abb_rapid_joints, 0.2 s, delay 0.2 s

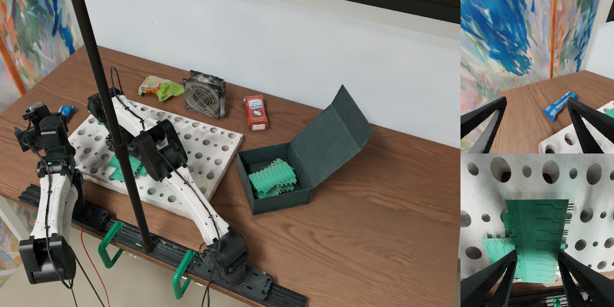R joints 67 150 143 -86 11 66, 221 184 78, 16 -11 -98, 1 -99 11, 59. L joints 32 1 3 -7 -37 0, 121 445 207, 36 93 -6, 93 -36 -6, 91. Camera -445 -429 1050, 61 26 -75, 40 -92 1
T_ROB_R: MoveAbsJ [67.3,149.5,143.5,-86.1,10.6,66.1], vmax, fine, tool0;
T_ROB_R: g_MoveTo 59.4;
T_ROB_L: MoveAbsJ [32.4,1.2,3.2,-7.2,-36.9,0.5], vmax, fine, tool0;
T_ROB_L: g_MoveTo 90.7;

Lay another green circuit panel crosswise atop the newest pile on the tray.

T_ROB_R: MoveAbsJ [68.8,151.1,145.7,-85.0,8.0,67.0], vmax, fine, tool0;
T_ROB_R: g_MoveTo 48.2;
T_ROB_L: g_MoveTo 90.8;
